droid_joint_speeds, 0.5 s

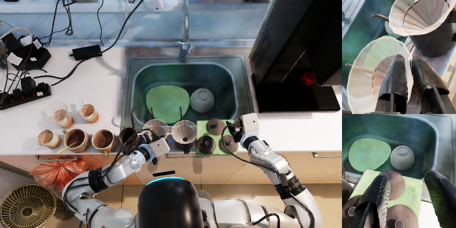R joints 23 -74 -31 -33 93 36 -16, 287 -253 159, 87 11 -48, 12 -99 -1, 39. L joints -51 59 -48 -45 -51 55 7, 279 10 112, 58 -62 -53, -81 -35 -47, 7. Camera 11 -5 862, 44 -4 -90, -14 -99 -3

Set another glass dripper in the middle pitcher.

[0.00, 0.00, 0.00, 0.00, 0.00, 0.00, 0.00, 0.50, 0.00, 0.00, -0.02, 0.01, 0.02, -0.01, 0.00, 1.00]
